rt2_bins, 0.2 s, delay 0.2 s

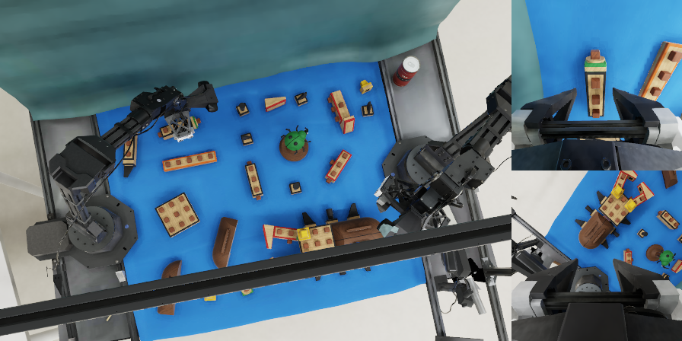R -134 -271 355, -11 19 -98, 75 66 4, 55. L 270 192 48, -1 1 -100, -98 -17 1, 56. Camera -193 47 1399, 20 -3 -98, -18 -98 0

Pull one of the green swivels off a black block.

0 128 128 128 128 128 128 46 128 128 125 127 127 129 49
